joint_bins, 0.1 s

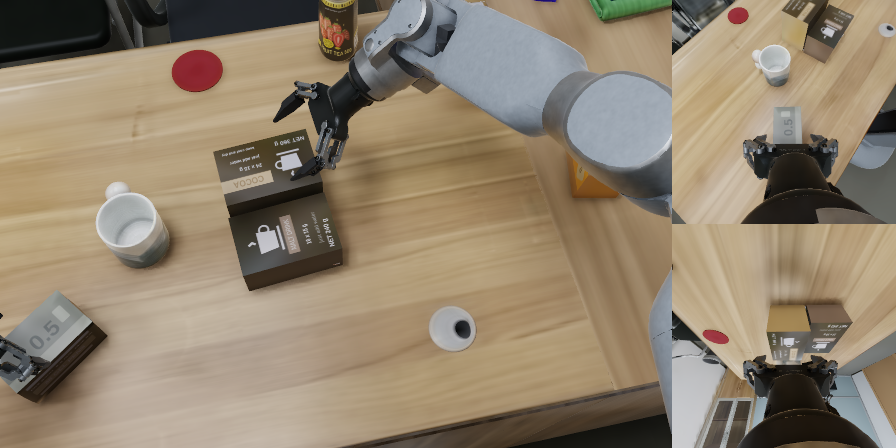R joints -160 -81 75 37 -97 -11 61, 634 22 133, -6 71 -71, -100 -8 0, 102. L joints 113 34 -28 -94 -75 16 29, 430 414 103, 16 -20 -97, -79 -62 0, 101. Camera 113 49 1013, 40 -8 -91, -20 -98 0

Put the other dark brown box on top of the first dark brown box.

137 139 126 150 128 132 112 255 136 128 124 130 127 126 125 235
